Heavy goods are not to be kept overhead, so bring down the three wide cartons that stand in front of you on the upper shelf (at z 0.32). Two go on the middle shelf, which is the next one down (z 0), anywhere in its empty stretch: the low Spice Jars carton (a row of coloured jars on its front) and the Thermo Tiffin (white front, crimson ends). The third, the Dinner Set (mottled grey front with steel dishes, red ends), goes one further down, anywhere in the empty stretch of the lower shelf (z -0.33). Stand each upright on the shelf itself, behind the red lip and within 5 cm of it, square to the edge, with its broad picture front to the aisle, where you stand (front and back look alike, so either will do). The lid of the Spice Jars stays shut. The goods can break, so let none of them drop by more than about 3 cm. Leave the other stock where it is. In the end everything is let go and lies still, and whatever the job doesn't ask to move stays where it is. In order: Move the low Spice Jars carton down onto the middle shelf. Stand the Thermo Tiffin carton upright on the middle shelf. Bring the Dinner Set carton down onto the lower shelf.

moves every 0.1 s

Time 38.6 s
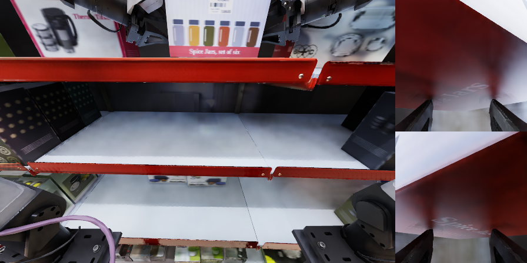C532 R542488358419530550499413550049 L484489357580529553501587450049

R472473471508481508500 L529467479511519493500
R472474471507481508500 L529468479510519493500
R472474471507481508500 L529468479510519493500
R472474471507481508500 L529468479510519493500
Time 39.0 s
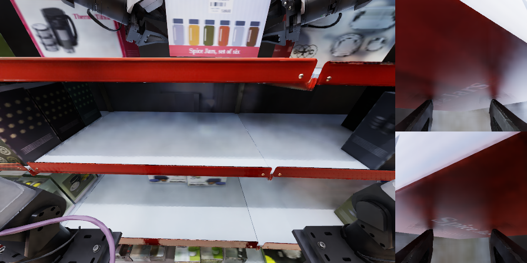C532 R542488359419530550499413550049 L484489357580529553501587450049

R472474471507481507500 L529469479511519493500
R472474471507481507500 L529469479511519492500
R472474471507481508500 L529469479511519492500
R472474471507481508500 L529469479511519492500
